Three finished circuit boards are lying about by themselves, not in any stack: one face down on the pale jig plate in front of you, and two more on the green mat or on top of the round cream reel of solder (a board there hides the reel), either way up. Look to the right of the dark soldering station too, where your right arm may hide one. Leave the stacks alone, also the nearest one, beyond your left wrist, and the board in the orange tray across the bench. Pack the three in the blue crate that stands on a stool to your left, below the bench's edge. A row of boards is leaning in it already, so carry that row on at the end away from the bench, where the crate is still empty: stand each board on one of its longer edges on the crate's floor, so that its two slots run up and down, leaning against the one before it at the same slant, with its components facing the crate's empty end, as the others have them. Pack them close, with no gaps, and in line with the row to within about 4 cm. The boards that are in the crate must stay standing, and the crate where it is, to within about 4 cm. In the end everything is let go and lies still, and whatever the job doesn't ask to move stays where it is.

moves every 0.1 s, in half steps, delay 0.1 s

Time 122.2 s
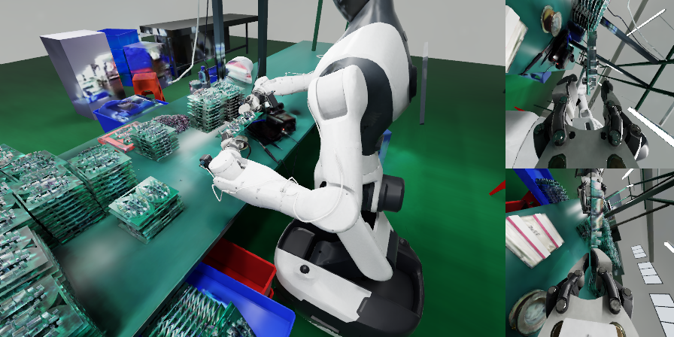C538 R488618496460513409452413508004e592600558 L478618451496512599453412509034e546606346

L500500500500500500473
L500500500502500499492
hold
hold
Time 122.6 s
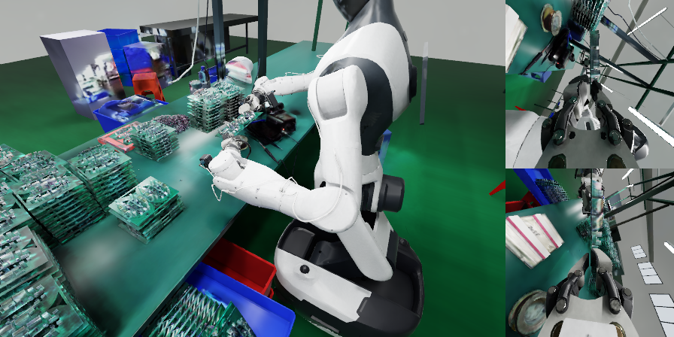C538 R488617496460513409452413508004e592600558 L478618451497512599453412509004e545606346

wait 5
R500502500500500500519
R500502500500500500519
R500500500500500500515
hold
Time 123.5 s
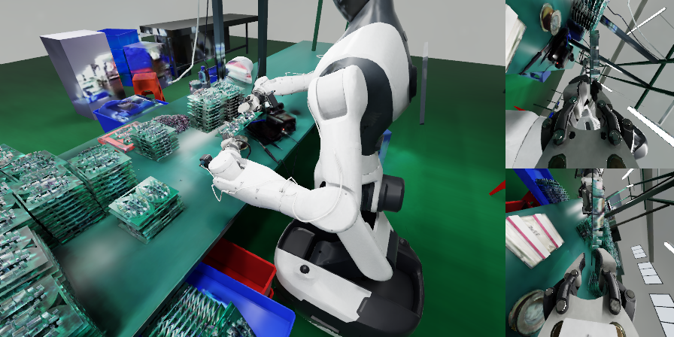C538 R488618496460513409452413508018e592600558 L478618451497511599453412508004e545607346

hold
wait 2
R507498514
R512496530
R516494541
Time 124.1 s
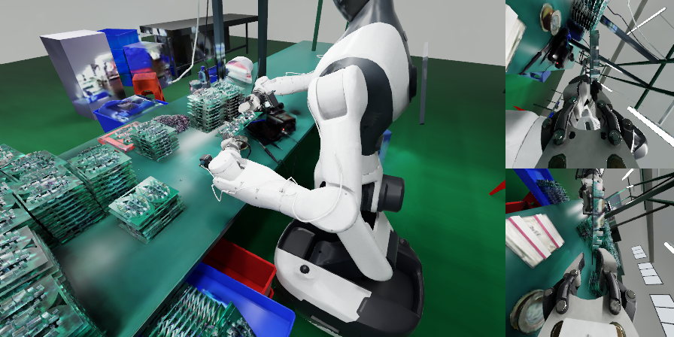C538 R489618498460513409452413508021e593599559 L478618451497511599453412508004e546607346

R515490544
R519486553501502502540 L495482476506488499497
R526484561501502502540 L491464451513478496497
R520486550501502502540 L494470452513480494497
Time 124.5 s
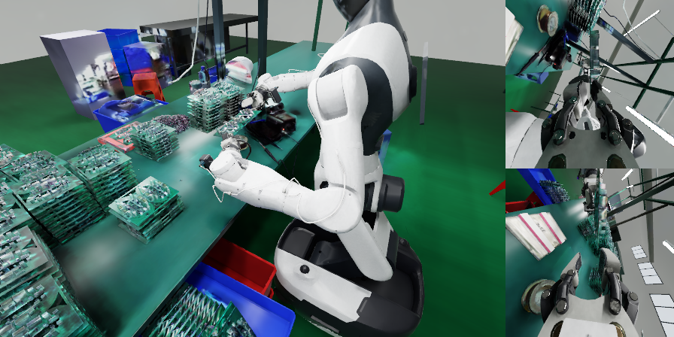C538 R493616507460513409452413508042e597597562 L477616448492508599452412503004e549607346

R520486550500502500540 L494474452512478492497
R527482558498500501540 L490466445514474488497
R522486554500502500540 L493472450511480490497
R509492527501502502527 L490474449509480491497
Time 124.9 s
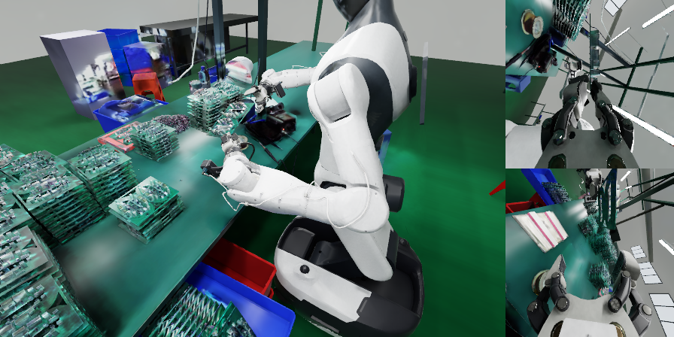C538 R498614517460513409452413509099e601594564 L475609438476499597447416486004e562606346

R501496506501500502514 L487470442512476488497
R499496503 L489478452510480488497
L489480450507478488497
L486476440510474484497
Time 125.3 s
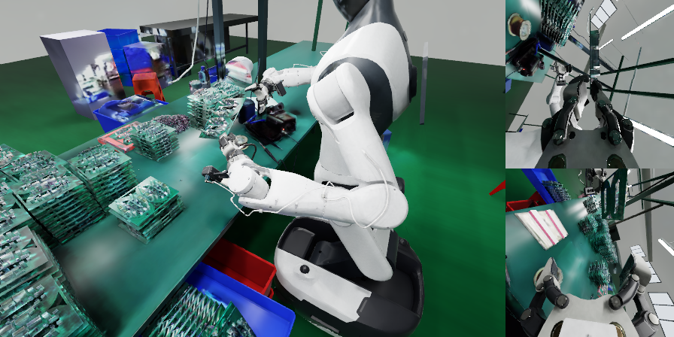C538 R499613519460513409453412509119e602594565 L472604428462494592444422472004e572605348

L489480452507480488497
L489484452505480487497
L484480441507476483497e541502529
L489488454505482488497e532504524
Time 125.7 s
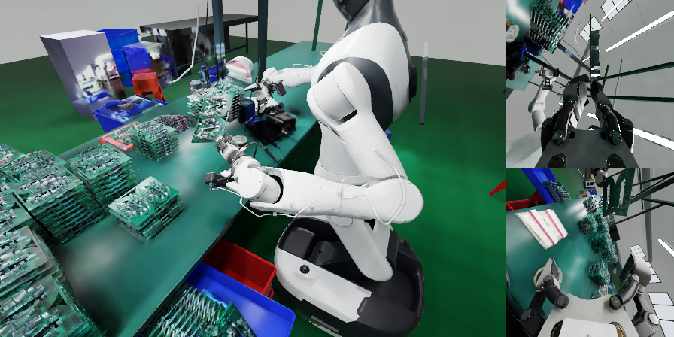C538 R499613519460513409453412508119e602594565 L470600419449494586442429461004e579604351

L488488453505480488497
L484486441506474481497
L489490456503480487497
L489492456503482487497
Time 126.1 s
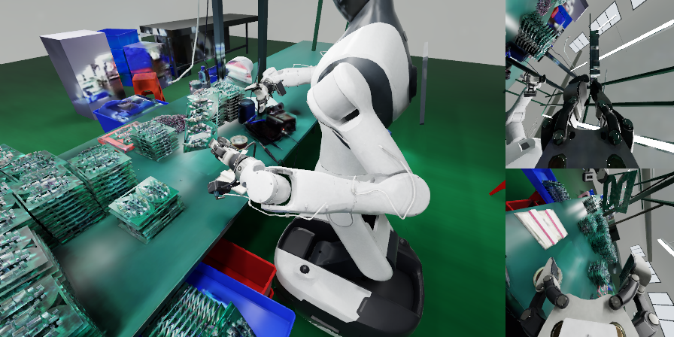C538 R499613519460513409453412508119e602593565 L466597406434497575442438446004e587604357

L485494443505474479497
L484498427504468476497e530478503
L488500430503470479497e528472497
L489506432500470478497
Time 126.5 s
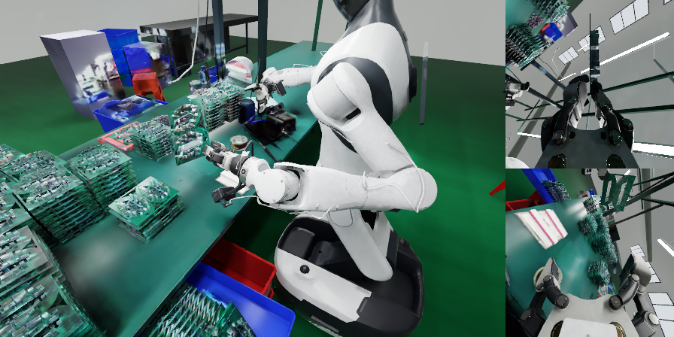C538 R499613519460513409453412508119e602593565 L463596396422503563445448435004e591603359

L489506432500468478497
L491508433500468478497
L492512435500468478497
L495516436498468479497
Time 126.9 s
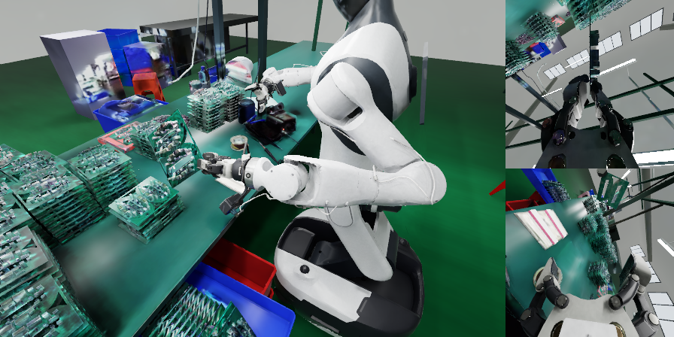C538 R499613519460513409453412508119e602593565 L460598381411516544454457422004e595600359

L498516436499470480497
L502520437499470480497
L503522438499468480497
L506526439499468480497
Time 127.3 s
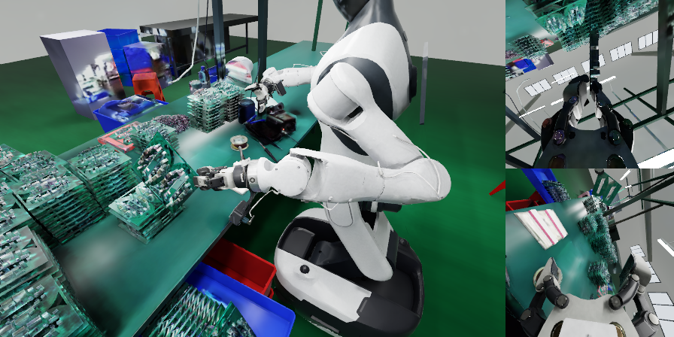C538 R499613519460513409453412508119e602593565 L459603366407532519469464412004e596598359

L508528440497468481497
L512530443497468481497
L514530446497468481497e495496489
L515534448498466483497e492498488
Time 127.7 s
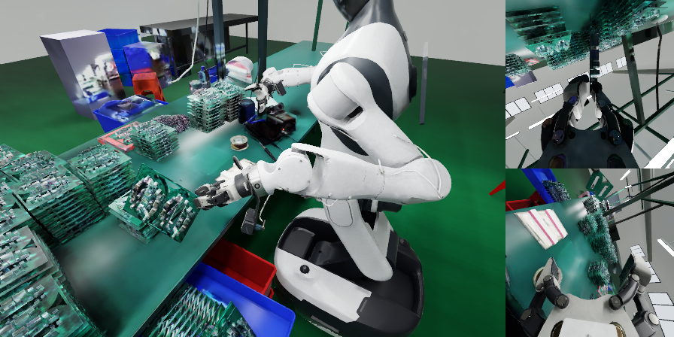C538 R499613519460513409453412508119e602593565 L461609354410544499485466407004e596598359

L516538452498468483497
L520544454500468482497
L522544454499466485497
L525548456499466485497
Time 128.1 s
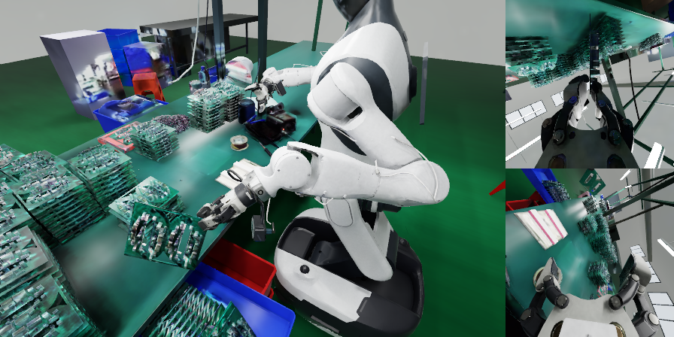C538 R499613519460513409453412508119e602593565 L465616342420555477505466406004e595598358

Re500490504 L528552462502468486497
Re500490504 L514534479500482491497
L517536480500480491497
L526546471502472490497
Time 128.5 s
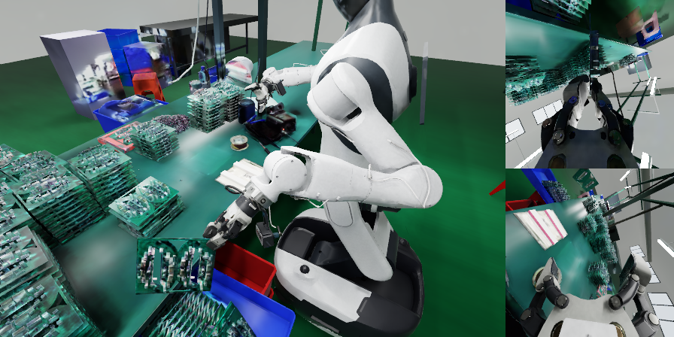C538 R499612519460513409453412508119e602592565 L471626334433562459523465409004e592601358

L520540481503480492497
L521542483501480493497
L529552477502472490497
L526548485503478492497
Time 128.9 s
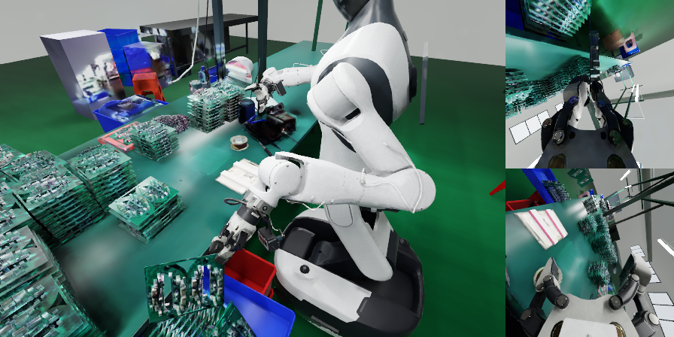C538 R499613519460513409453412508119e602592566 L475633329443565449535464414004e590603359

L523546488504480494497
L530556485503476492497
L530556488503476492497
L530558492505478493497
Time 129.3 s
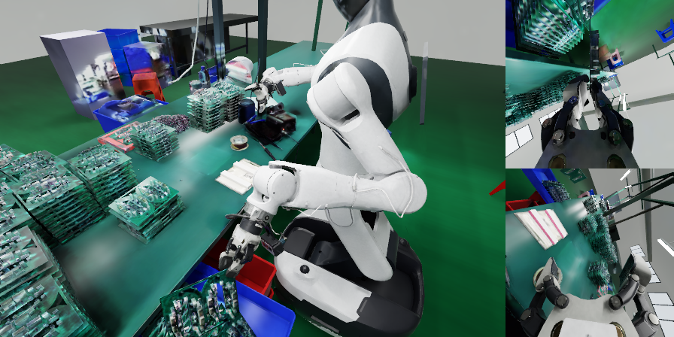C538 R499613519460513409453412508119e602592566 L482645325458569441550463422004e588607362

L532562493506476495497
L534566492505476493497
L531566496506476495497
L532566497506476495497e488532544
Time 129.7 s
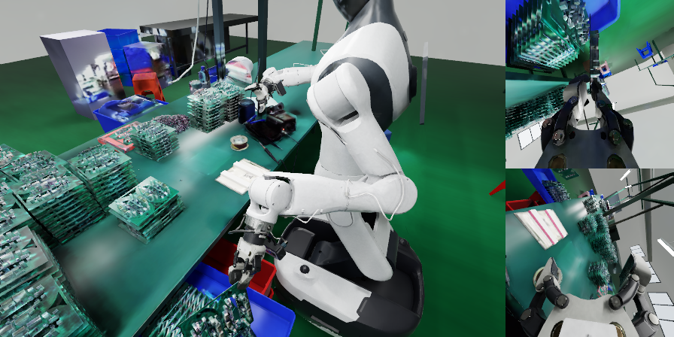C538 R499613519460513409453412508119e602592566 L489657323472573437561463430004e586611366

L533570499506476495497e488534553
L521548501505484497497
L521546501505486497497
L525554501505484497497
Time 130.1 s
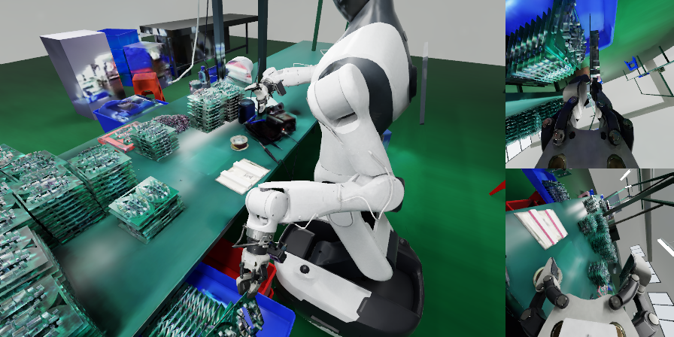C538 R499613519460513409453412508119e602592566 L494668323482576437570464438004e584617374

L533570504507480496497e485528556
L521548505505486497497e485524555
L514548506505488497497
L508548498501488497497
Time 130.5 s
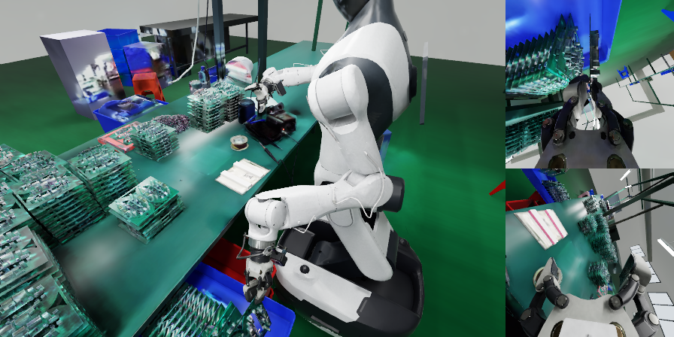C538 R499613519460513409453412508119e602592566 L499678324490578439575465444004e582620381

L511550499501488497497
L504536500501492497497e478516531
L495524498498496496497e473516531
L485518496495498498497
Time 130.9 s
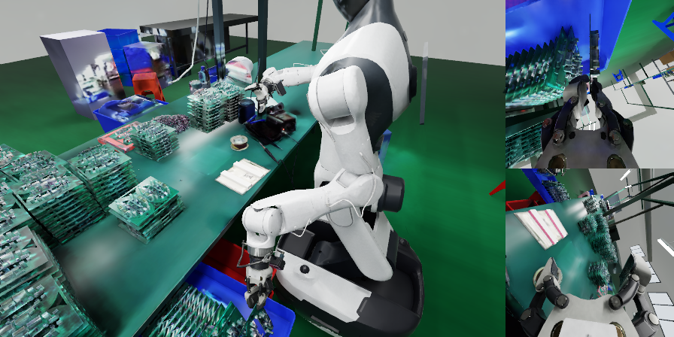C538 R499613519460513409453412508119e602592566 L500687323496579438578464449004e578623385

L482514495495502498497
L487512495494502496497
L487508495495502498497
L487506497496502497497e482508518
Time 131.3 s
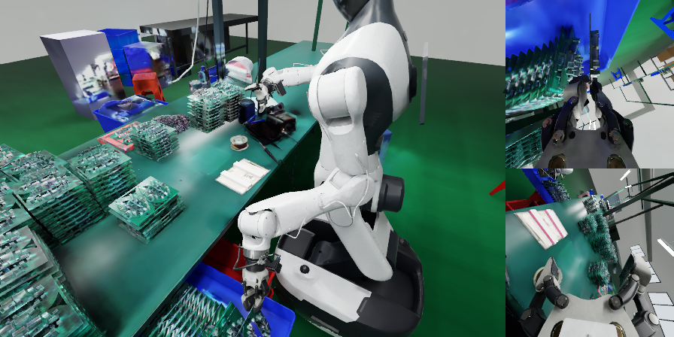C538 R499613519460513409453412508119e602592566 L498690323497576435578461451004e573625388

L489506496e481508521
L491508500497500499497
L492508497
Re500490504 L495504498
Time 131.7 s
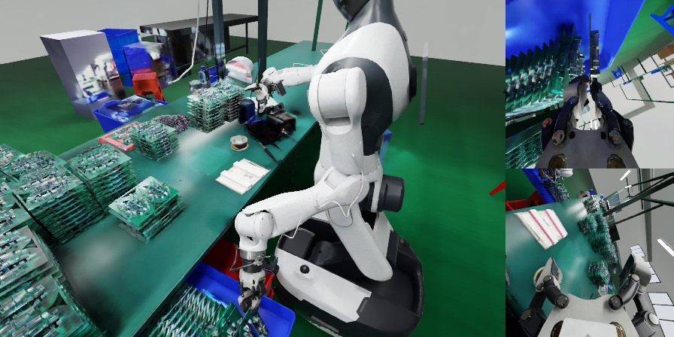C538 R499613519460513409453412508119e602592566 L496692322498575434577459451004e570626390

Re500490504 L496500497
L496498497
Le495502507
hold
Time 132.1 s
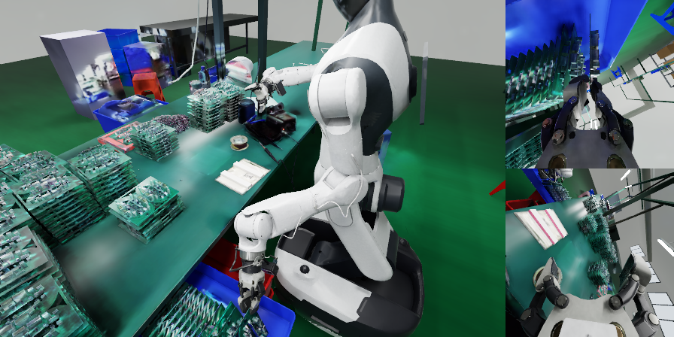C538 R499613519460513409453412508119e602591566 L495692322498575434577459451004e570626390

hold
hold
hold
hold
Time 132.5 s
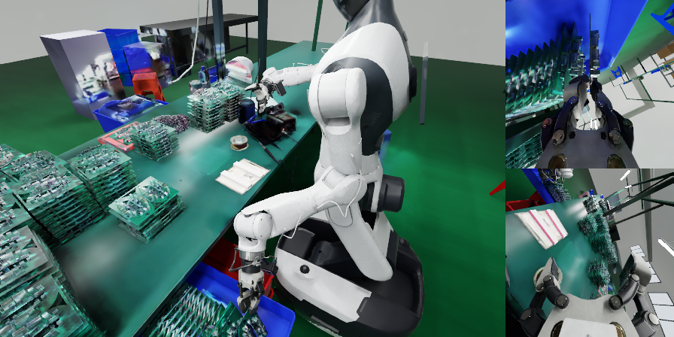C538 R499613519460513409453412508119e602591566 L495692322498575434577459451004e569627391

L499504498
L496506497
L492508497497500499497
L492504497
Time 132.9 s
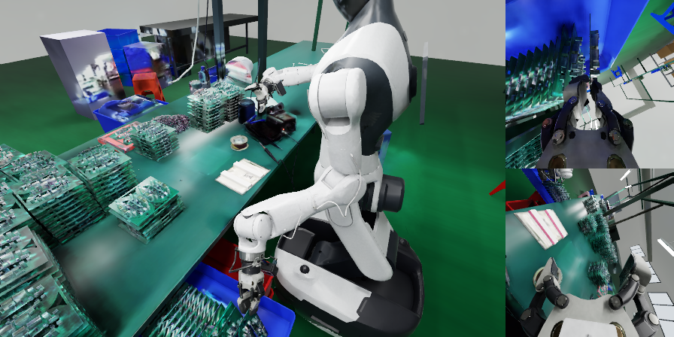C538 R499613519460513409453412508119e602591566 L495693322498575434577459451004e569627391

L493506499
L491508500
L490508498e484504512
L493506499e487504515
